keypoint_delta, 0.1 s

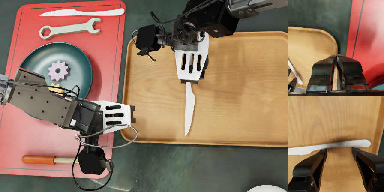R -44 825 360, -8 100 1, 13 0 99, 59. L -210 824 249, 22 96 18, -97 22 7, 5. Camera 841, -18 93 33, 98 19 0

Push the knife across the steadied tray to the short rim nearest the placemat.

R463496499492498496492498505 L500500500505499500495501500
